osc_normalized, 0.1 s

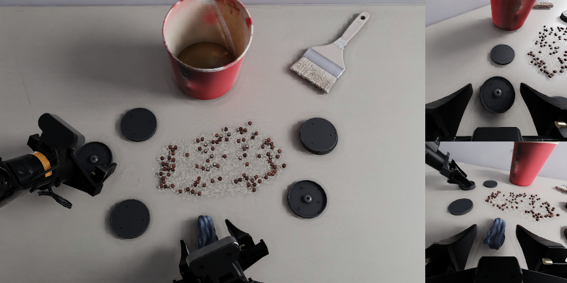R 167 7 32, 80 34 -49, 41 -91 3, 79. L 325 230 35, 56 -43 -71, -61 -79 0, 95. Camera -2 -8 850, 40 1 -92, 0 -100 -1

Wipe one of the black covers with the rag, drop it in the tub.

[0.002, -0.001, -0.011, 0.000, 0.000, 0.000, -0.56, 0.000, -0.001, -0.009, 0.000, 0.000, 0.000, -0.88]
